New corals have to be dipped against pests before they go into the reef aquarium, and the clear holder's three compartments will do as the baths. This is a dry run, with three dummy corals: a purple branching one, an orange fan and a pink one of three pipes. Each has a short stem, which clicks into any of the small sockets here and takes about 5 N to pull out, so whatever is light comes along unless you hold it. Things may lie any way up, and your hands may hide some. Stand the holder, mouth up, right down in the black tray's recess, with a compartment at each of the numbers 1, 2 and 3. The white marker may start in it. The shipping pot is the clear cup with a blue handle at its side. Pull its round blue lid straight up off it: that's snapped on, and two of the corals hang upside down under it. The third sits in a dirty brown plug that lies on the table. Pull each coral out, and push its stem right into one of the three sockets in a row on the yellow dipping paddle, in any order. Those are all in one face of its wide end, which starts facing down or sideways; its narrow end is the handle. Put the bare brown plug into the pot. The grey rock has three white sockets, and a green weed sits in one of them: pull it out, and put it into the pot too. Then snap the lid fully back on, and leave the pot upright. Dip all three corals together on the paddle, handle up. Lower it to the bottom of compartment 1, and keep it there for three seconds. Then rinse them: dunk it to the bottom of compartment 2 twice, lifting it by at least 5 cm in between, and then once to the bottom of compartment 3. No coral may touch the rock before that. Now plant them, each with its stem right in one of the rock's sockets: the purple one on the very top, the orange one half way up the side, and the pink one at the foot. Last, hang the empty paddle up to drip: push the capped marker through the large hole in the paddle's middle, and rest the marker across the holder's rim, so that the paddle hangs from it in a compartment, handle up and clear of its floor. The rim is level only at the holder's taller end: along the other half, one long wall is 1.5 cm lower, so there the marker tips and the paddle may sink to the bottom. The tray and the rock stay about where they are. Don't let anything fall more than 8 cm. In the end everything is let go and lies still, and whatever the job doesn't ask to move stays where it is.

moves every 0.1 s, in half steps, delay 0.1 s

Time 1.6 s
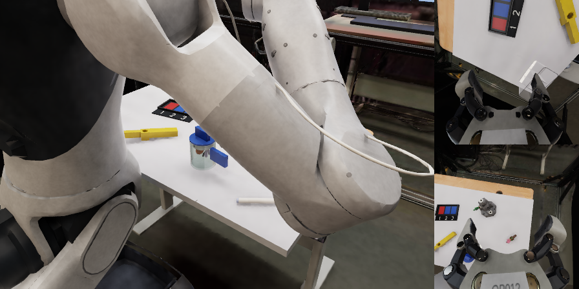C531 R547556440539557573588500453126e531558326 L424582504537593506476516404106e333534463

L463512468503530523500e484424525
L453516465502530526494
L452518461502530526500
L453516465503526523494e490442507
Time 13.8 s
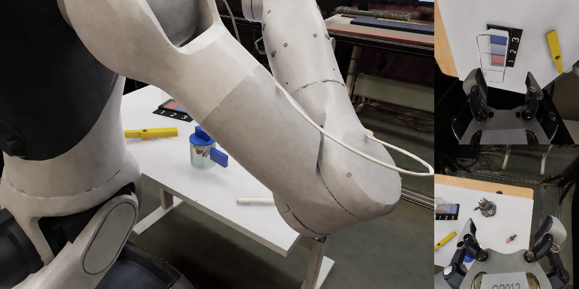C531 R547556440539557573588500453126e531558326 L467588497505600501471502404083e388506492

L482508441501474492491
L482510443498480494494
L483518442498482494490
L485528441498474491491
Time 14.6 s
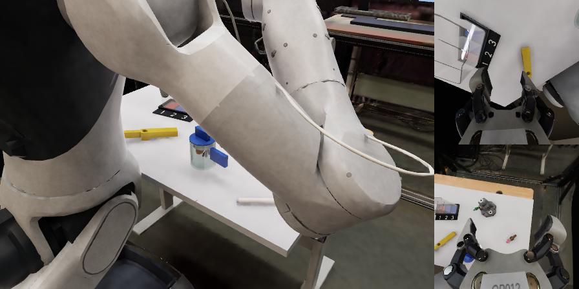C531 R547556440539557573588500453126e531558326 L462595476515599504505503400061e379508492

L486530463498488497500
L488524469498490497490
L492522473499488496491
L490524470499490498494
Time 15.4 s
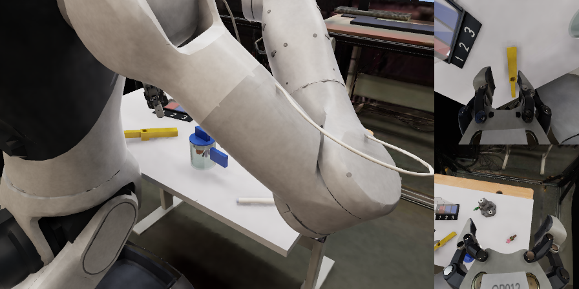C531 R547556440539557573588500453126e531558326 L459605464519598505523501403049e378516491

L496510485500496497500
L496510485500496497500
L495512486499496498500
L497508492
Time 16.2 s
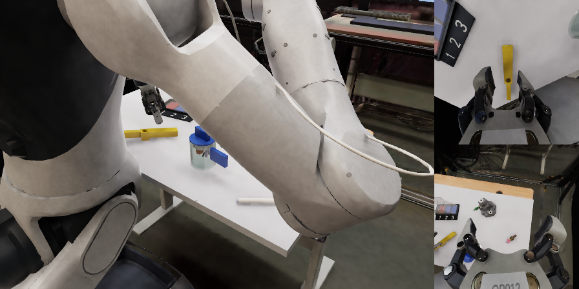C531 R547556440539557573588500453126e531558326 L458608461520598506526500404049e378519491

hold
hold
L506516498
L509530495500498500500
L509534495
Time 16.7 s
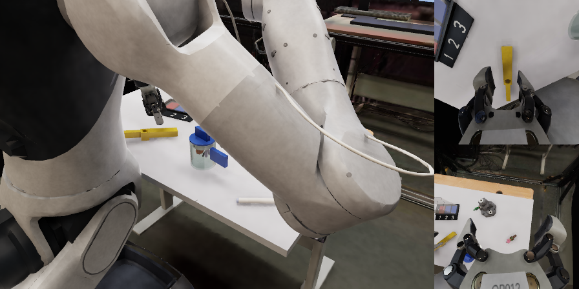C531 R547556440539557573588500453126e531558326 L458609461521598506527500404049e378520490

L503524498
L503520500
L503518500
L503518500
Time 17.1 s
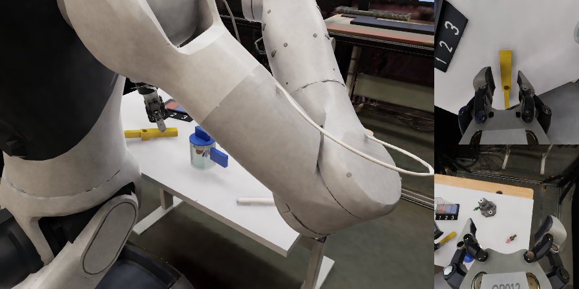C531 R547556440539557573588500453126e531558326 L460614461521598506527500404049e380523490

L503518500
L503518500
L503516500
L503514500
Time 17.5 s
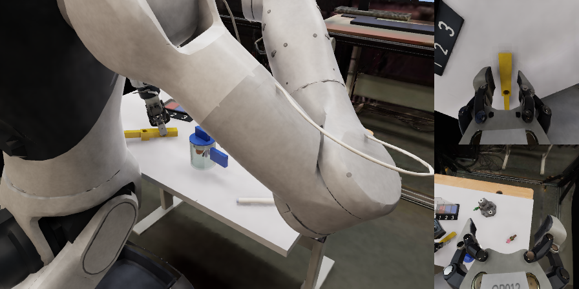C531 R547556440539557573588500453126e531558326 L460617461520598506527500404049e381525489

L502508499501498502460e499514496
L500504500501498502460e498512497
L502500499500500500464
L501500502500500500475
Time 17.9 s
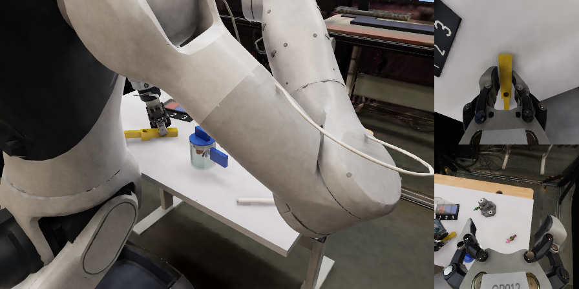C531 R547556440539557573588500453126e531558326 L460618461520598507528501404025e381527489

L500500500500500500475
L500500500500500500476
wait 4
R498494524503498510492 L507470502496500498490
R498488550506496521492 L511442504492498496490
R501482557508496524495 L517428509492498493490
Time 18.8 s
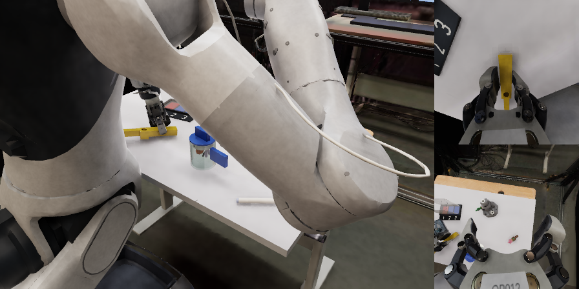C531 R547555443535558574589505454122e531558329 L460615460520598504528498404025e380526489

R498482562509494528492e517494555 L529442511481496489490
R492482569510492533492e518488557 L540452512472494484490
R501486544505498519495 L529474518483492488490
R491490535506496521491 L528474516481494489490
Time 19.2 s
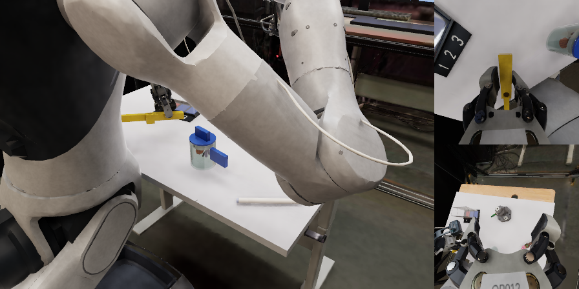C531 R545552455520559578588525459113e533559340 L466604462527596491530483406025e376523489

R476494538508494530492 L536466510471494485490
R470496533510494535488e491512522 L546458527468490482490e481518492
R463500524511494537492e489512509 L544458524467490483490e488520491
R464504515511494534488 L544458521467490483490
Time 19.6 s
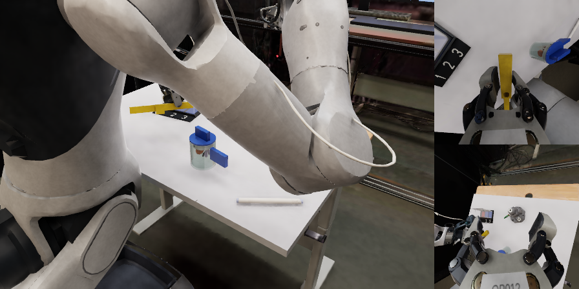C531 R539551462503557582582546465101e532561346 L473597463537589473530461413025e373525489

R457508513510494535492 L544460524468490484490
R457508513510494535488 L544460521468490484490
R455508514511492537491 L543460520467492483490
R455508514511492537488 L543460520467492483490
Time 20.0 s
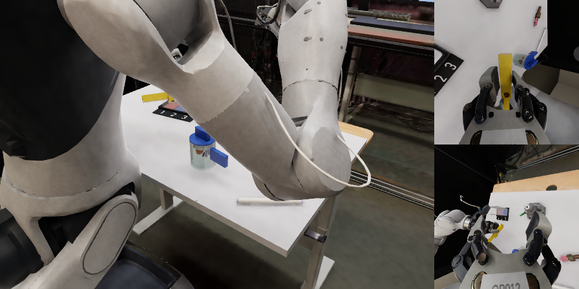C531 R531551464488550586571564472089e527566348 L481589466548577457529440426025e373527488

R457508513508494537492e465528507 L544462521467490483490
R457506513508494537488e463526508 L545460519467492483490
R457508513508494537491 L543460520468492484490
R454508513511492537488 L543460520468492484490
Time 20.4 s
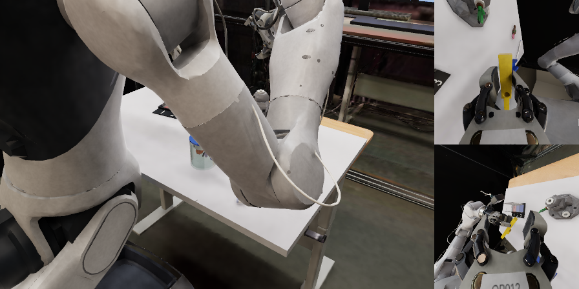C531 R520552467469537588551584482073e518573350 L490580470560555441523418447025e378532487

R456508511511492537492 L543460520467492483490e533536484
R452512504509494538488 L543462520467492483490e537538482
R446516496508494537491 L545458519464490482490
R441522480507494532486 L539464518469492486490
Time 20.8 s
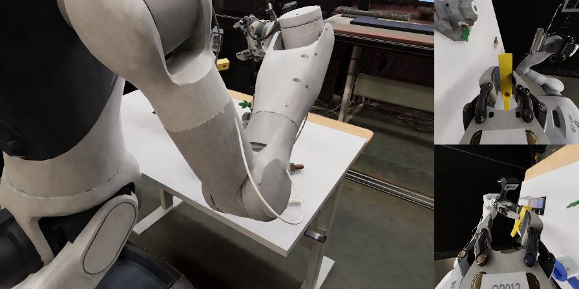C531 R510553469457520588528596492059e508579351 L499571473568532434514406469025e384537484

R442524467507494525490 L534470514475494487490
R448522465506496521494 L530474512479494489490
R469512479503498513500 L516486508488496494490
R475510481503498510492 L512490506489498496490
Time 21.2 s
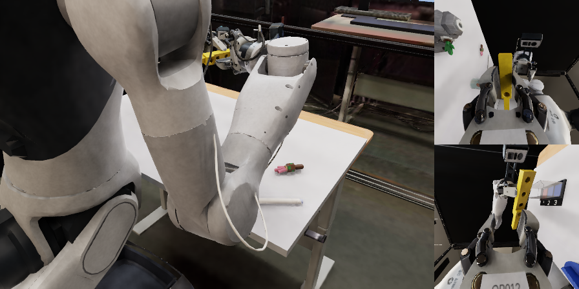C531 R500557464451509587511599497048e496583346 L505565475573514433507401486025e391541482

R476508478505498509492 L513486507488498494490
R473512478502500509495 L515486506489496496490
R478508481500500507500 L512488506492498496490
R483506485502498506500 L510492503492498496490
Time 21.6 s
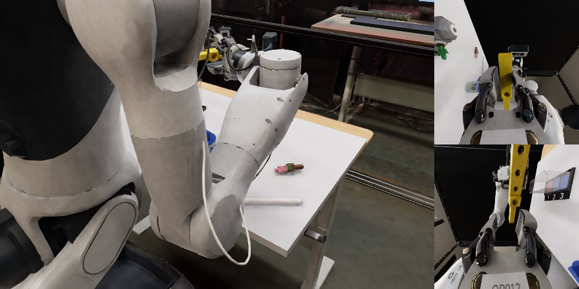C531 R495559460450504587506600498040e491584342 L507563476574508433504400493025e393542481

R487504490 L510492503495498496490
R488504491501500504500 L507494502496498498490
R488502491 L505494504496498498490
R490502490501500504500 L505492504495500496490
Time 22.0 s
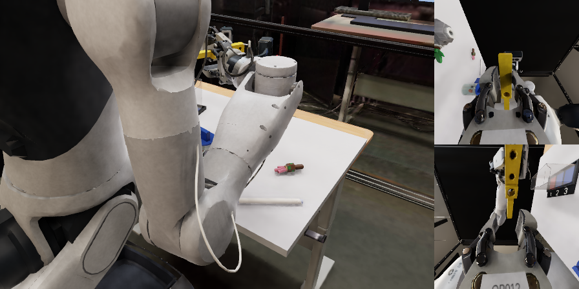C531 R492560458449502586502600499040e487584339 L509561477575504434502400497025e395542480

R491502492 L507494502495500496490
R492502493502500503500 L507494502
R496500495 L504494502
L501496502
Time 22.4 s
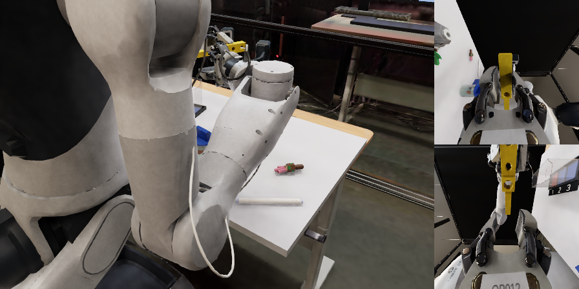C531 R491561456449500586500600500040e485584337 L509561477575501434501400499025e397543479

hold
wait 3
R491500517
R485500529500498500500
R482502532
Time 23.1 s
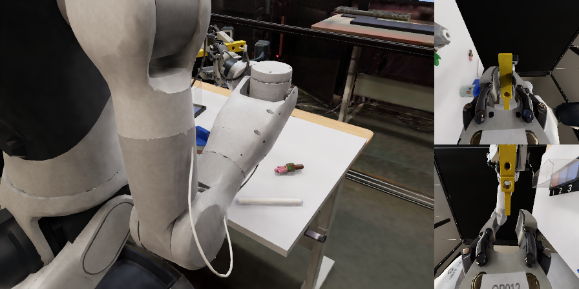C531 R490561458449500586500600500040e485585338 L510560477575501434501400499025e397543479

R491502517
R491502515
R492502516
R491502517
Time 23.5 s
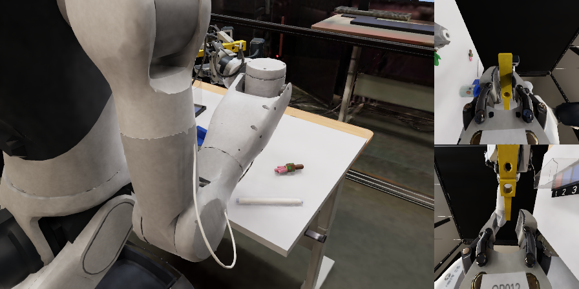C531 R487560462449500586500600501040e485585341 L510560477575501434501400499025e397543479

R494504515
R494504515
R493504513
R493502513500498500500
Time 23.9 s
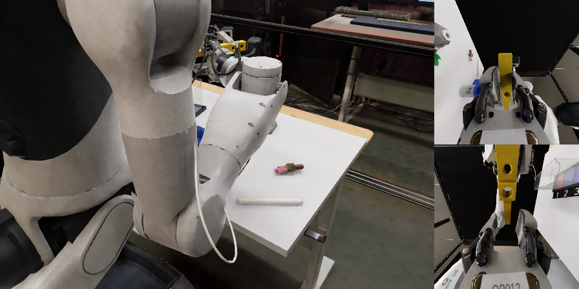C531 R486561464448500586500600500040e484585343 L510560477575501434501400499025e397543479

R496502511
R499502506500498500460
R500502503500500500460
R498502501500500500473
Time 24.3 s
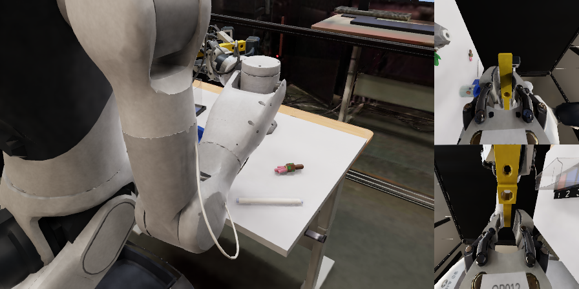C531 R485561466448499585500600501027e485585345 L510560477575501434501400499025e397543479

R498502501500500500486
R501502502500500500486
R501502502500500500486
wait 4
L500500500498500501524
L500500500498500501524
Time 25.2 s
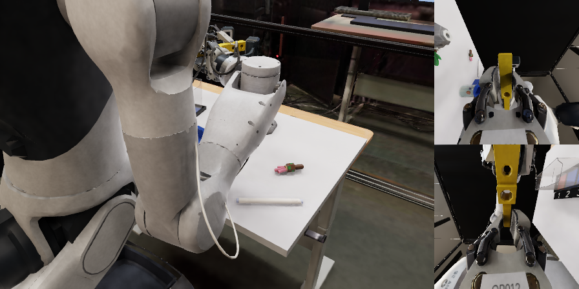C531 R485561466447499585500600501014e485585345 L510560477575501434501400500026e397543479

L500500500500500500520
L500500500500500500505
hold
hold
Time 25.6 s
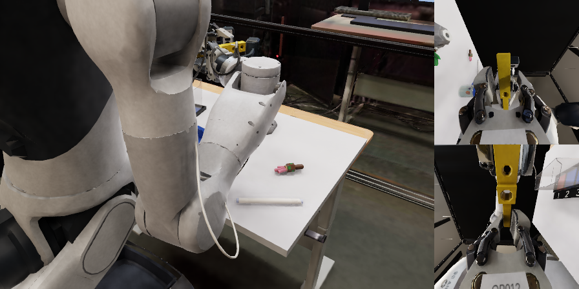C531 R485561466448499585500600501014e485585345 L510560477575501434501400500048e397543479

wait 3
L489502509
L479502519
L459502539
L447502549
L464502535
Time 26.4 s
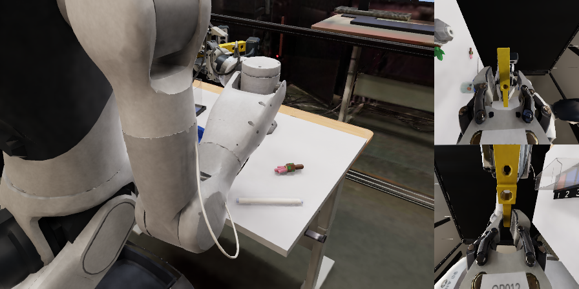C531 R485561466448499585500600501014e485585345 L504560482574500433500400500048e395542480

R509508498485504504490 L488504514
R520516497469508506490
R528516496465510507490
R529514495465510507490
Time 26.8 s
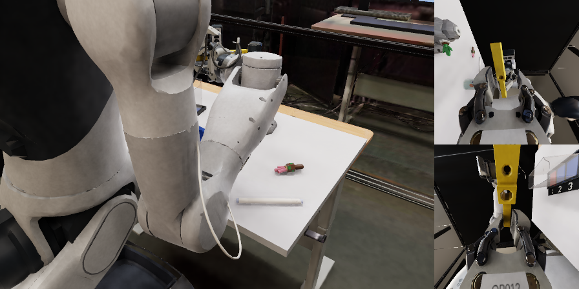C531 R487564466450510586496599486014e486585345 L501560485575501434501400500048e393542481

R529514495465510507490
R530514497465510507490
R530514497465510507490 Le498488507
R530514497465510507490 Le496488508
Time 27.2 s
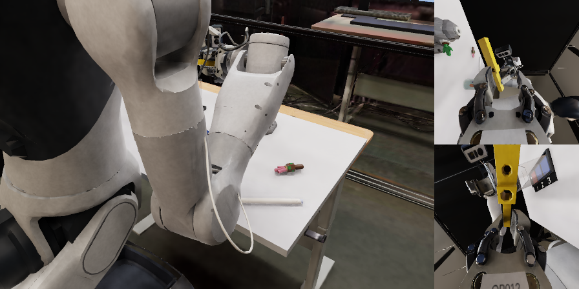C531 R493567465455530584487591461014e493583347 L501560485575500434500400501048e393541481

R524526494460508503490e707402447 L498504501
R524540492450510503490e697380467
R521558489441514502490e669378491
R520568487436516499490e639384514
